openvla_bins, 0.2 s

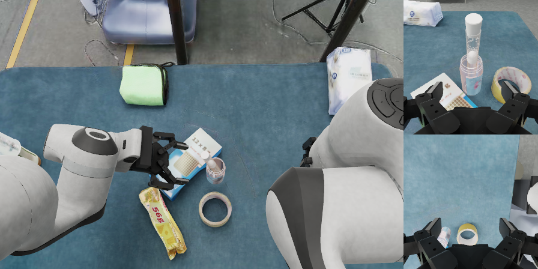R 212 104 571, 6 41 91, 3 91 -41, 85. L -43 78 771, 84 20 51, 2 92 -39, 85. Camera 880, -3 -39 -92

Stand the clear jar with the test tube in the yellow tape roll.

128 128 128 128 128 128 255 143 131 137 128 128 128 255
